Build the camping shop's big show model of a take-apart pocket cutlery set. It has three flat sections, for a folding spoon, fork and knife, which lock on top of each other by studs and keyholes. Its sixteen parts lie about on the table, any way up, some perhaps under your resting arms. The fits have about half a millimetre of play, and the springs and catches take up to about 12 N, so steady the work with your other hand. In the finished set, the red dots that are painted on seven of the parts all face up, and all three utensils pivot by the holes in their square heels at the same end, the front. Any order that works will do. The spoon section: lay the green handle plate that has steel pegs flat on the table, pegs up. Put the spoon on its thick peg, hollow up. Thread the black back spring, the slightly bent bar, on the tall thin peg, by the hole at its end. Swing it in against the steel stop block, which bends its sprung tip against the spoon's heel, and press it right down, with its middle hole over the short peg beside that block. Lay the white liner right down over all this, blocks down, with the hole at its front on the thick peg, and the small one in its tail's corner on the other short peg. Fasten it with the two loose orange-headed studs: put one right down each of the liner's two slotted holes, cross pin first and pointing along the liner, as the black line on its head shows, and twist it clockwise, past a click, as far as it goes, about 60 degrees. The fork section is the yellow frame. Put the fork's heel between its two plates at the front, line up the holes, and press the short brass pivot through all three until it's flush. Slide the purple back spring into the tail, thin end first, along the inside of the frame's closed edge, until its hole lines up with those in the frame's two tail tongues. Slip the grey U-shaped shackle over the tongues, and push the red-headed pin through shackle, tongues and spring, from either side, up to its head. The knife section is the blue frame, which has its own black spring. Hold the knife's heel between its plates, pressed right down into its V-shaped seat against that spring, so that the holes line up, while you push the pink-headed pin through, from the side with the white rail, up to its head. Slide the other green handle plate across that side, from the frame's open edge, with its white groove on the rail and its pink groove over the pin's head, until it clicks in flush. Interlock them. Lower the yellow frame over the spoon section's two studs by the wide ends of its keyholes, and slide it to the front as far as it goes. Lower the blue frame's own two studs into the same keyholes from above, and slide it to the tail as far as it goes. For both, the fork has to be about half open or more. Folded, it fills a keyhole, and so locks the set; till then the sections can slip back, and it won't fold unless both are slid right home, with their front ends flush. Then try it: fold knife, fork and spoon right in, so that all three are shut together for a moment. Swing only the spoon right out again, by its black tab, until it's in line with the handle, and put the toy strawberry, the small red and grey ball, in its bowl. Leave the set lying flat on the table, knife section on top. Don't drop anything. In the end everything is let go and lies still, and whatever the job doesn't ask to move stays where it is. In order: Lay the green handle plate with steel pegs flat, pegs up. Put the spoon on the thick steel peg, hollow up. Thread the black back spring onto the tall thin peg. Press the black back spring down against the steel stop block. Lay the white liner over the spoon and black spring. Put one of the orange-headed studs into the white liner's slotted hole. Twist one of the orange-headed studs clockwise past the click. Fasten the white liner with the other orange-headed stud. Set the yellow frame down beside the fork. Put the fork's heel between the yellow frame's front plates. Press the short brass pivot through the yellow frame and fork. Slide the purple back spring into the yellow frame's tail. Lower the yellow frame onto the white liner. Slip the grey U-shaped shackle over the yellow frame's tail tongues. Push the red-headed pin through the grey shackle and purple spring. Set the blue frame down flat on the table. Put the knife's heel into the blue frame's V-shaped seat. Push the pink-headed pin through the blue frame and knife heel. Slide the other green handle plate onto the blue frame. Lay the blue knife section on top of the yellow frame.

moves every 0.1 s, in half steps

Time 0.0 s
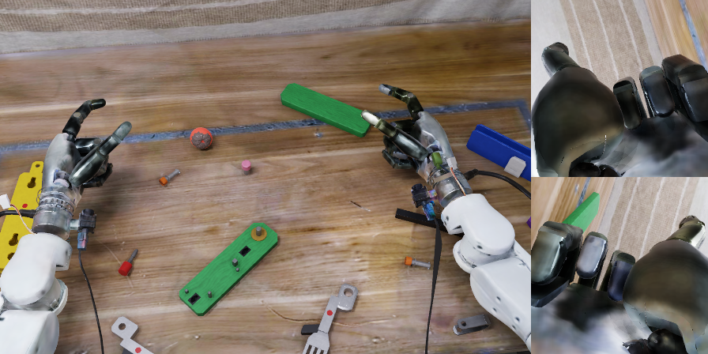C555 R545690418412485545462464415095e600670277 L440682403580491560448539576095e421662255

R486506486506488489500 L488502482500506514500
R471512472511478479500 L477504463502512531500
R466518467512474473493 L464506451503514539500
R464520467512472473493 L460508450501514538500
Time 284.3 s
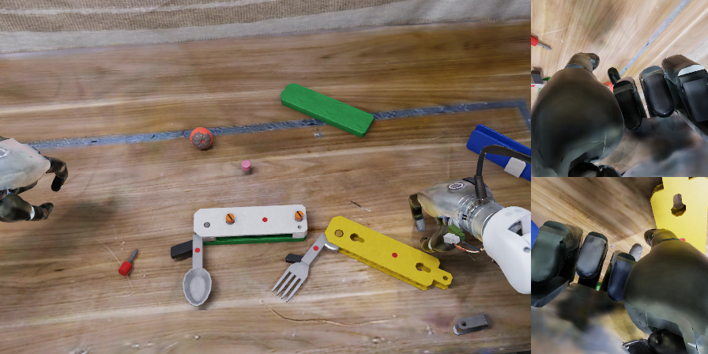C555 R564709367492600504500504400012e625653255 L419687370504598521518479596019e384587259

R577500486499522506500
R578498490501524504505
R576500488501524504500
R576500488501522506500e504490454
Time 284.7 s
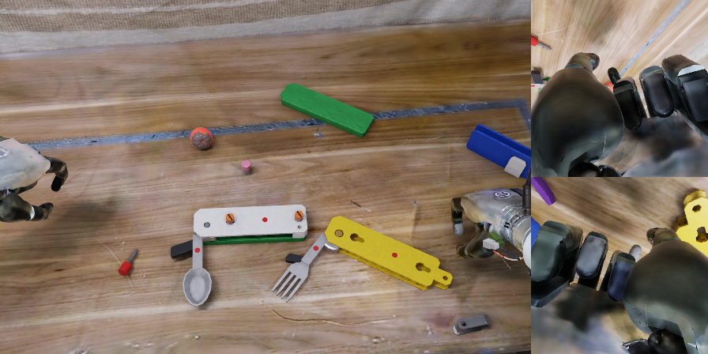C555 R579709365489599506485505401016e625652246 L419687370504598521518479596019e384587259

R576500488501522506500e502490456
R582500489501524504500
R578504486499524504500
R578502486499524504505
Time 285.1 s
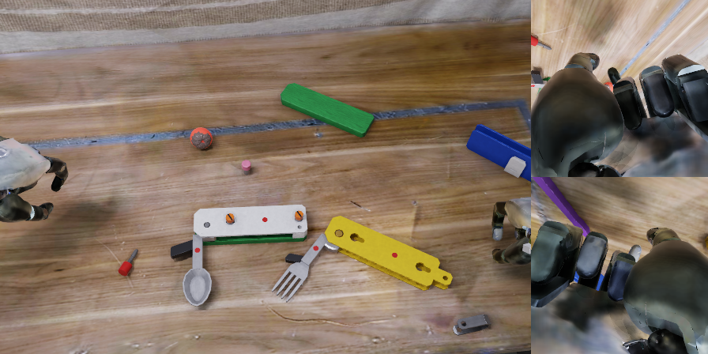C555 R594708362487599509470505405018e625651238 L419687370504598521518479596019e384587259

R578502488501524506505
R580502488501524506500
R580502486499524504500
R580500486499524504500
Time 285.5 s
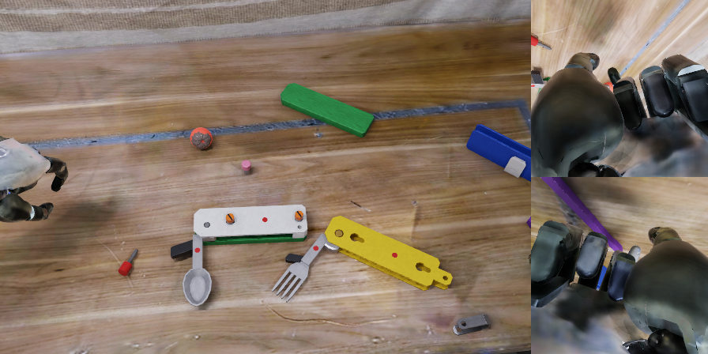C555 R608708360485598512455504411021e623652232 L419687370504598521518479596019e384587259

R578502486501522506500
R578504486501522506500
R580502486499524504500
R574502488499522504500
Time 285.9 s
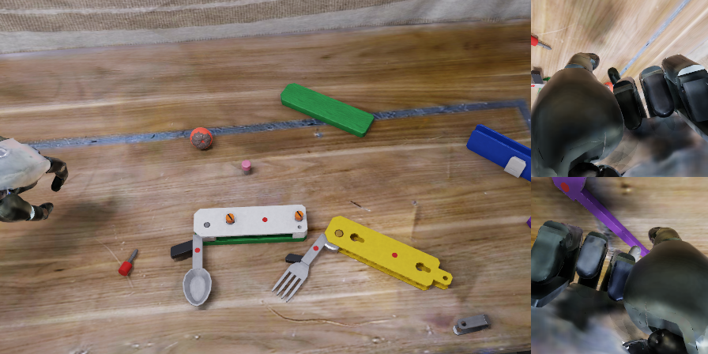C555 R622708358483597515443503418021e622652229 L419687370504598521518479596019e384587259

R547502492499514504500
R539502493501512504500
R537502493502512502500
R539502493500512502500
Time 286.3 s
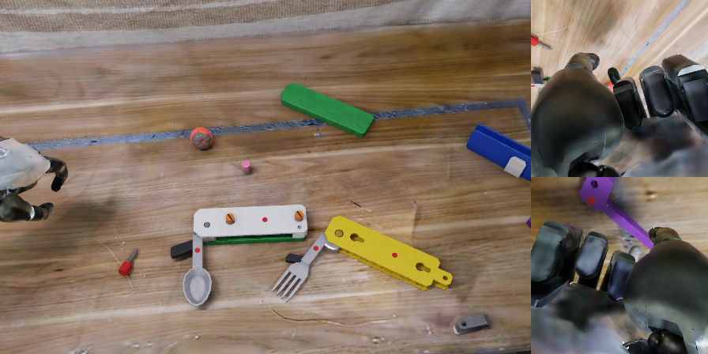C555 R631708357483597517435502424021e621653228 L419687370504598521518479596019e384587259

R529502494500508502500
R525502495500508502500
R521502497500506502500
R517502496500506502500
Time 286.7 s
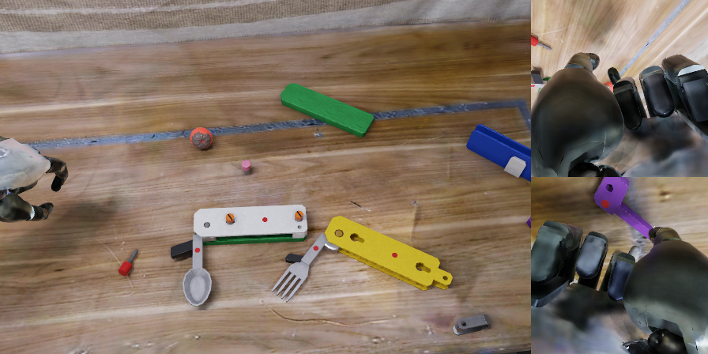C555 R636708356482597518432501427021e620653228 L419687370504598521518479596019e384587259

R517502496500506502500
R517504496
R517502496500506502500
R510502497
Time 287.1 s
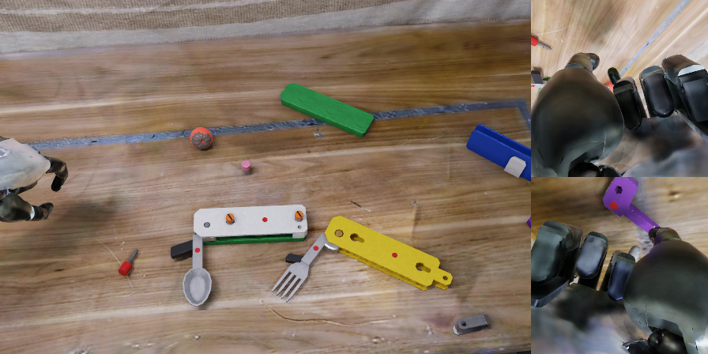C555 R638708356482597518429501429021e620654228 L419687370504598521518479596019e384587259

R504502499
hold
R500504498
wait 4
R498520502
R493538505
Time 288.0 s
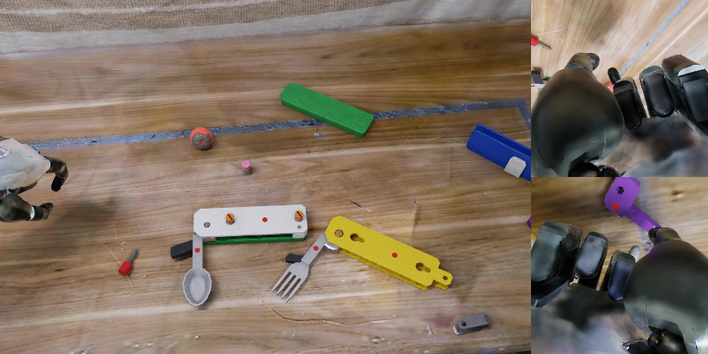C555 R639710356482597519429501430021e620654228 L419687370504598521518479596019e384587259

R489550507
R487550506
R492530503
R492520503
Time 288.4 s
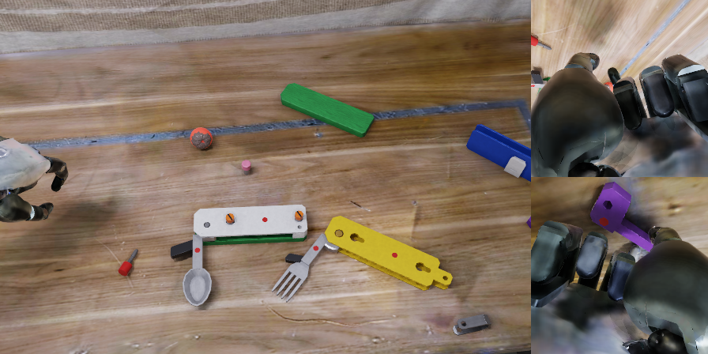C555 R637718357482597518429500430021e618657229 L419687370504598521518479596019e384587259

R495516505
R496514503500498500477
R498508500500498500477
R498506498500500502492
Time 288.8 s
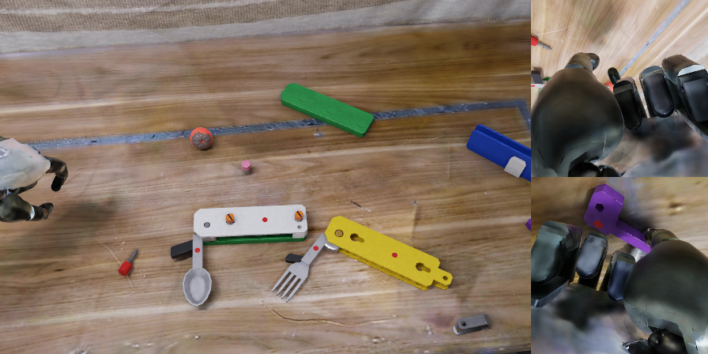C555 R637719358482597519429501429010e618657230 L419687370504598521518479596019e384587259

R497506496500500502492
R497504496498500502492
R497478496
R497450496
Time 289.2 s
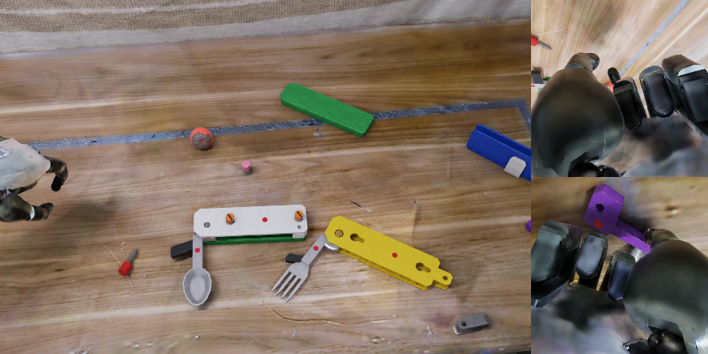C555 R636717357481597517429499430010e618657230 L419687370504598521518479596019e384587259

R502452502
R503474506
hold
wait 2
R476498485502494500492 L528504500498498498500
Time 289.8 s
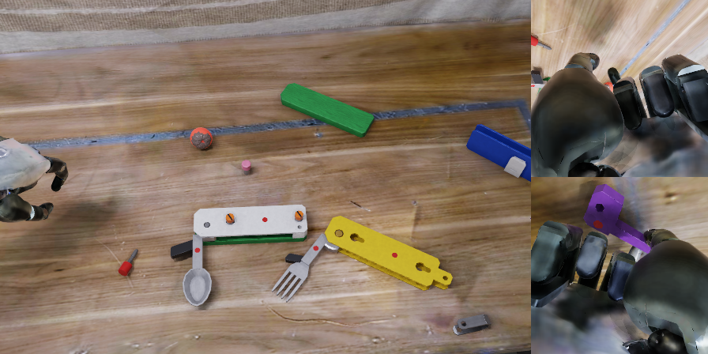C555 R636713357482597518429500429010e619655229 L419687371504598521517479596019e384587259

R452500467502488500492 L559510498
R437502457502484500492 L582516493495500495500
R461498475500490498492 L560512492495502495500
R463496475500490498492 L555512493496502497495
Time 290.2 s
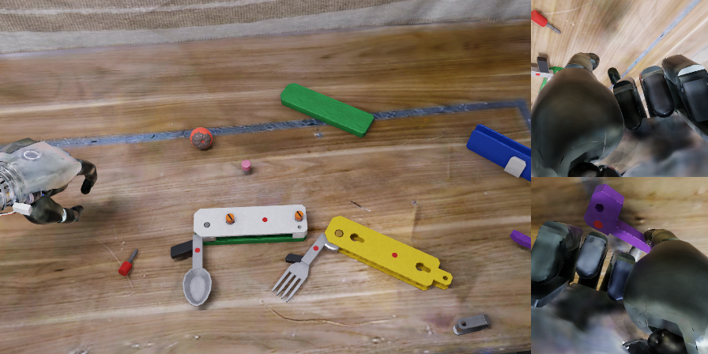C555 R627713351480597517435501424010e617654221 L430688370507598519516480597019e385587262

R450496469502488500492 L563514496496498497495
R437500457502486500492 L582516493494500497500e511490540
R459500472500490500492 L558512491e510490534
R455500474500488500492 L558510491496502497500
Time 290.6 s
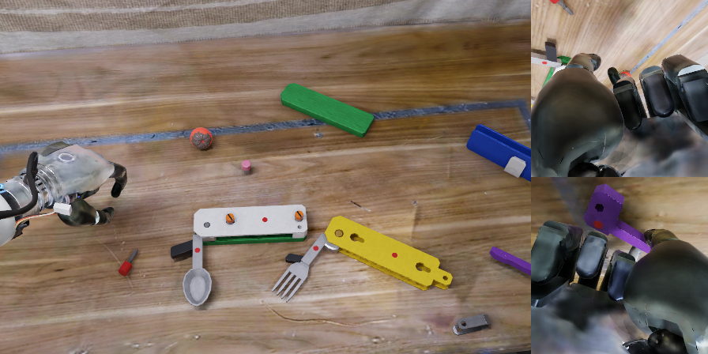C555 R619713345479596516441501419010e616651215 L441690370508598517515482597016e386586267

R448500467502488500492 L563514494
R437502457502486500492 L584514493497502496500
R455502472500490500492 L560512492
R470512486500494500492 L557512493496502497495
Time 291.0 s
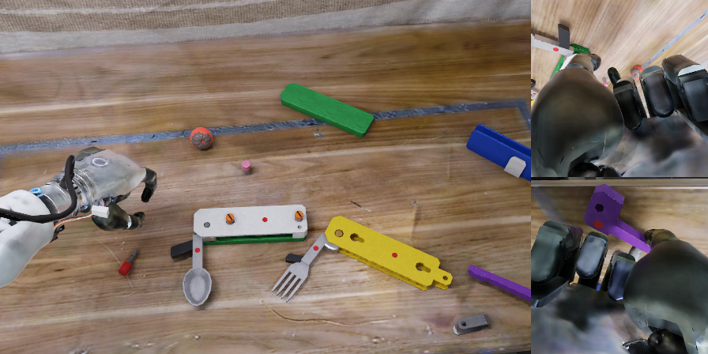C555 R609713339478596516447502415010e614648209 L453692369510598515513484598015e389586274

R477524493500496500492 L565512496496498497495
R471536490500494502492 L586512493497500496500
R483526492 L562510492
R493512495 L560512492497502496500
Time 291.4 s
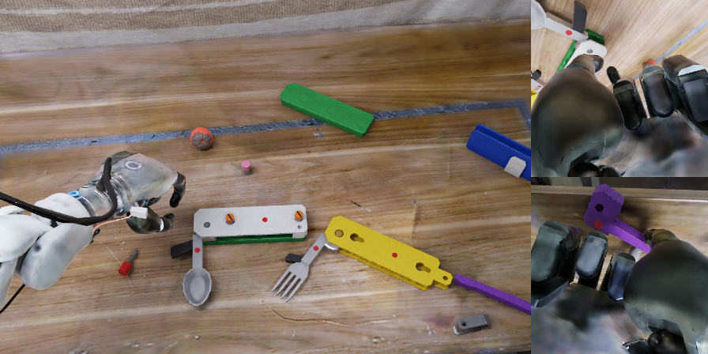C555 R605717338477596515450502413010e613649208 L463694369511598513512485598010e392588280

L565512494495500495500
L584514493495502495500
L559508494
L559510494498500498500
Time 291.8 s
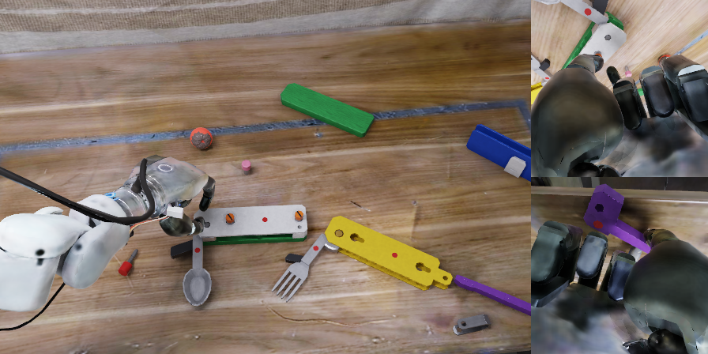C555 R605718338477596515450502413010e613649208 L475696368514598511511488599010e396590287

L567512495496498497500
L588514491497502496500
L562508492e521528523
L557510493497500496500e521530521
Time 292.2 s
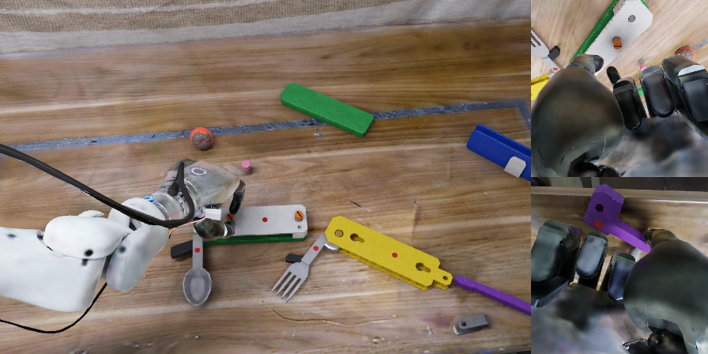C555 R605718338477596515450502413010e613649208 L487698368515598509510489599010e402595294

L565514494495498495500
L584514493497500496500
L559508496
L557510493497500496491
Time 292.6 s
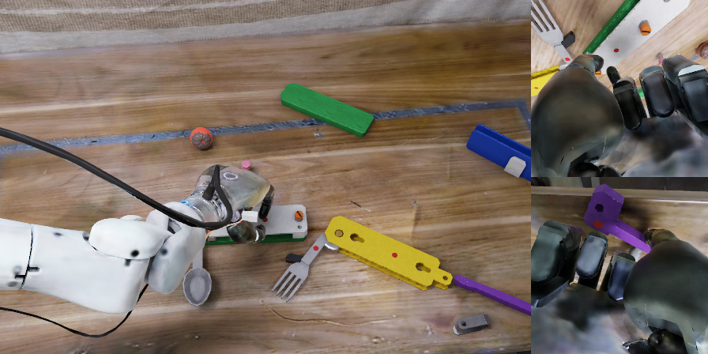C555 R605718338477596515450502413010e613649208 L499700367517598507508491599005e408600300

L565512496497498496491
L581512497497500496500
L559508496
L557508495496500497500
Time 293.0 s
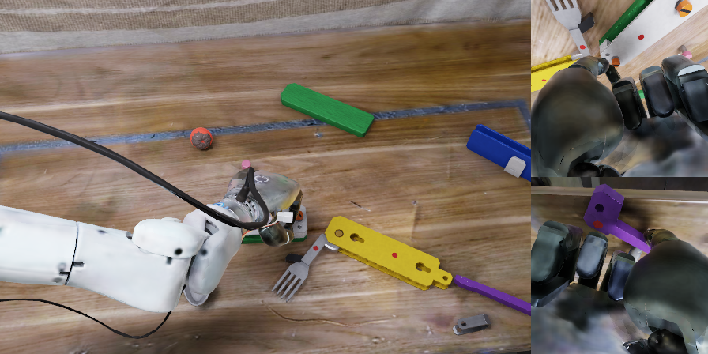C555 R605718338477596515450502413010e613649208 L510702367519598505507493600000e415605304

L563512496496498497500
L583512495497500496500e550544519
L559508496e533534510
L557510493497500496500
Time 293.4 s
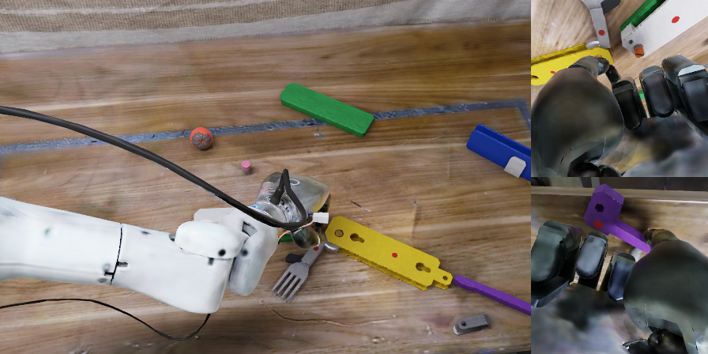C555 R605718338477596515450502413010e613649208 L522704366521598504506495600000e423611308

L563514496497498496500
L580514492495498495500
L557510493
L557508495497500496500
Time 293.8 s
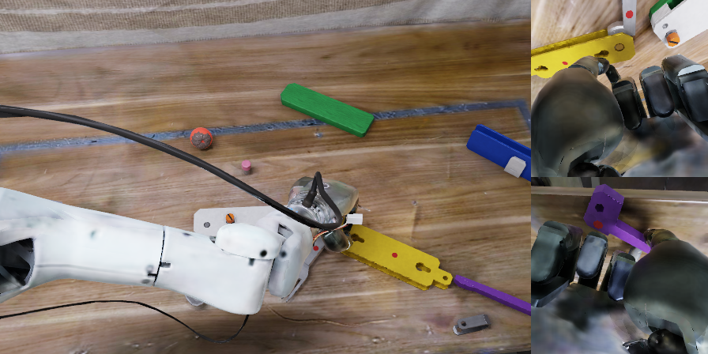C555 R605718338477596515450502413010e613649208 L533706366523597502505497600000e432616310

L561512496
L571514493497498496500
L558510491
L539520495
